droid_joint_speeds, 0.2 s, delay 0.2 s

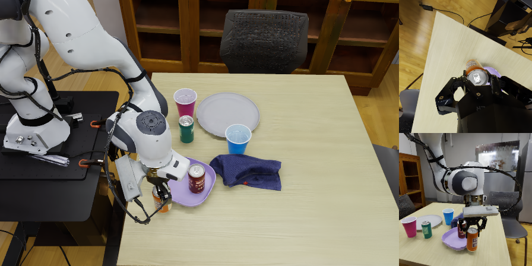R joints -24 21 -6 -137 6 157 -59, 422 -245 100, -2 3 -100, -39 92 4, 58. Camera 542 -783 1003, 0 66 -75, 100 0 0

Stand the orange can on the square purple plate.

[0.02, -0.01, -0.02, -0.01, 0.01, 0.00, -0.01, 0.66]
